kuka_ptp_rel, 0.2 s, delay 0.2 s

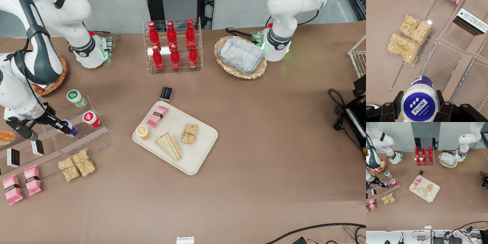R joints 7 -2 -4 -129 1 128 39, 519 25 228, 2 0 -100, -58 -81 -1, 55. Camera 863 541 1051, -38 -2 -92, 4 100 -4

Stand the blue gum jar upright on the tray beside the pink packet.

PTP_REL {A1 -0.05, A2 -0.01, A3 0.08, A4 0.02, A5 0.00, A6 -0.05, A7 0.04}
GRIP(14.8)
